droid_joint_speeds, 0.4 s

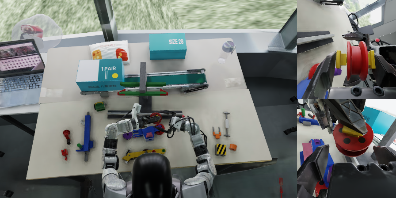R joints -35 -29 13 20 23 -15 57, 335 -33 104, 35 93 -10, 91 -31 27, 71. L joints -50 24 -3 18 -84 69 -4, 338 -27 122, 29 -93 -23, -39 -33 86, 50. Camera -30 8 1063, 45 0 -90, -3 -100 -2

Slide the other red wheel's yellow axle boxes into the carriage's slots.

[-0.04, -0.56, 0.08, -0.76, 0.03, 0.86, -0.04, 0.14, 0.06, 0.16, 0.08, -0.04, -0.08, 0.10, -0.06, 0.92]
